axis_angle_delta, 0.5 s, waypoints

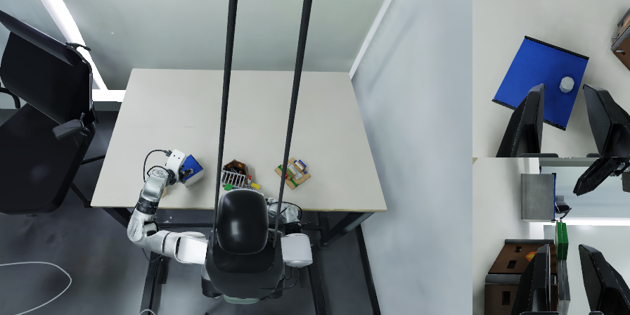R 258 25 68, 42 91 0, -2 0 100, 21. L 324 208 115, 62 -37 -70, -50 -87 2, 31. Camera -163 33 1019, 51 -1 -86, 1 -100 2

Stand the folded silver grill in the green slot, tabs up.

right position: 0.9 2.0 0.1; rotation: 0.08 0.05 1.00 9.5; gripper: 1.9
left position: 0.0 0.0 0.0; rotation: 0.37 0.72 -0.59 0.1; gripper: 3.0
